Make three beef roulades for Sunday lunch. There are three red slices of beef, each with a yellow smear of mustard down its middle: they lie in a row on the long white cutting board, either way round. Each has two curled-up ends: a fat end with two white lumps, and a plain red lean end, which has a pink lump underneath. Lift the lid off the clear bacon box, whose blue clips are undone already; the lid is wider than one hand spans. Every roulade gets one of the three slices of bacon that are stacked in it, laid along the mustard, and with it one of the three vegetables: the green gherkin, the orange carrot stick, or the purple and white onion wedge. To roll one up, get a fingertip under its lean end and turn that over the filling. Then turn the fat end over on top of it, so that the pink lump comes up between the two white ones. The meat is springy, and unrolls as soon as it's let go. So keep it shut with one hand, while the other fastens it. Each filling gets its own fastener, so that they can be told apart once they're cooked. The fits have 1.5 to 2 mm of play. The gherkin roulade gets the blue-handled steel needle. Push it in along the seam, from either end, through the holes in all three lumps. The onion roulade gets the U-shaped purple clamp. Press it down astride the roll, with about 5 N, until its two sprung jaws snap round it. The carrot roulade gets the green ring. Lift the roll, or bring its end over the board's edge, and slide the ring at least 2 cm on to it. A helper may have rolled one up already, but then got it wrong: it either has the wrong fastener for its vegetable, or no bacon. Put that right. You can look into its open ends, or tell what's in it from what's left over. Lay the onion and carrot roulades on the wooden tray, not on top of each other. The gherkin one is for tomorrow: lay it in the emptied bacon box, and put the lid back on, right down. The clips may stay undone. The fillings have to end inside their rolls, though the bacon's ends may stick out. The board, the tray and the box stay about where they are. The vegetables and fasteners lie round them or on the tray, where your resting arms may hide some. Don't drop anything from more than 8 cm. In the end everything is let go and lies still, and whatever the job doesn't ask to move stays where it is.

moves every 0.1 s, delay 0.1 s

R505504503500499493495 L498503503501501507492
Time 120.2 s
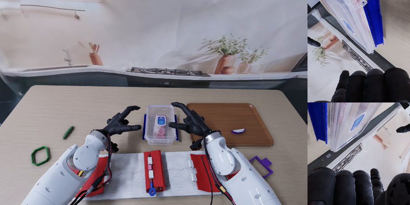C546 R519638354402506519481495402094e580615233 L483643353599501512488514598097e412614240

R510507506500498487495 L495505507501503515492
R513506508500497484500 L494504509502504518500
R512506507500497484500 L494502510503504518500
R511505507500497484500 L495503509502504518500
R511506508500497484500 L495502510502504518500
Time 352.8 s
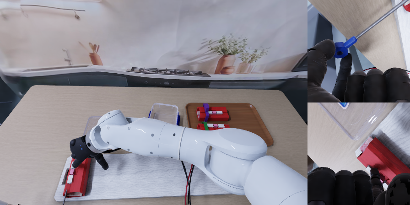C546 R440654323513599508599488492092e543586287 L425660259495595468599507507022e369548224

R503505498 L501500502
R503505498
R503505498
R503505498
R503505498
R503505498
R503505498
R503505498
R503505498
R503505498
R503505498
R503505498
R503505498 L501501502
R503505498 L501501504
R503505498 L501501505
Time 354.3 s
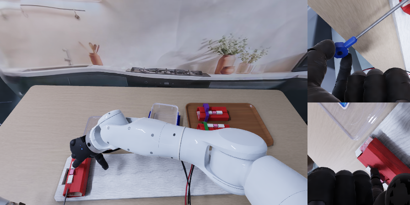C546 R440654323513599508599488492092e543586287 L425660260496594467600507507022e369549225

R503505498 L501501506
R503505498 L501501507
R503505498 L500500507
R503505498 L499500507
R503505498 L499500508
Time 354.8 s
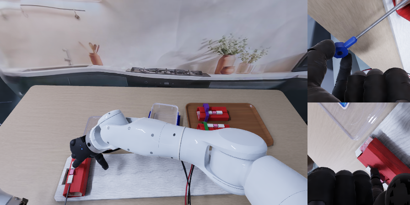C546 R440654323513599508599488492092e543586287 L426660263496594467600507507022e369550226

R503505498 L499500508
R503505498 L499500508
R503505498 L500500504
R503505498
R503505498
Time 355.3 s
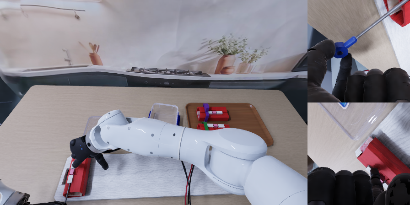C546 R440654323513599508599488492092e543586287 L425660266496594468600507507022e369551228

R503505498
R503505498
R503505498
R503505498
R503505498
R503505498
R503505498
R503505498
R503505498
R503505498
R503505498 L499500508
R503505498 L498500515
R503505498 L498500520
R503505498 L498500520
R503505498 L498500520
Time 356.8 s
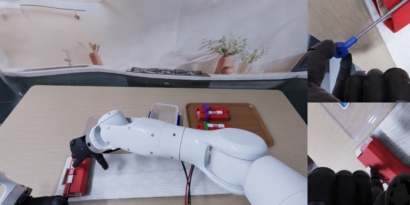C546 R440654323513599508599488492092e543586287 L425660271496594467599507507021e369553231

R503505498 L498500520
R503505498 L498500520
R503505498 L498500521
R503505498 L499500514
R503505498 L499500512
